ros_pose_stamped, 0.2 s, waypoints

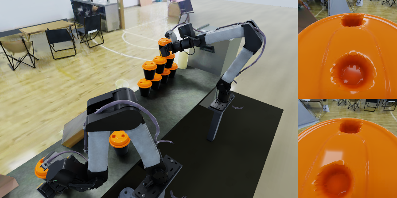R 407 -276 232, 90 3 -44, 4 -100 1, 73. L 303 553 35, 87 20 -45, 23 -97 1, 93. Camera -196 606 663, 51 -61 -61, -77 -64 0
right_pose: {position: {x: 0.4067, y: -0.2759, z: 0.2322}, orientation: {x: -0.850, y: -0.019, z: -0.527, w: 0.008}}
right_gripper: {position: 0.0731}
left_pose: {position: {x: 0.3029, y: 0.5531, z: 0.0349}, orientation: {x: -0.847, y: -0.098, z: -0.520, w: 0.057}}
left_gripper: {position: 0.0928}

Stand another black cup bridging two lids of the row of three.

right_pose: {position: {x: 0.4073, y: -0.2753, z: 0.2292}, orientation: {x: -0.851, y: -0.025, z: -0.524, w: 0.011}}
right_gripper: {position: 0.0713}
left_pose: {position: {x: 0.3061, y: 0.5556, z: 0.0349}, orientation: {x: -0.846, y: -0.100, z: -0.521, w: 0.057}}
left_gripper: {position: 0.0935}
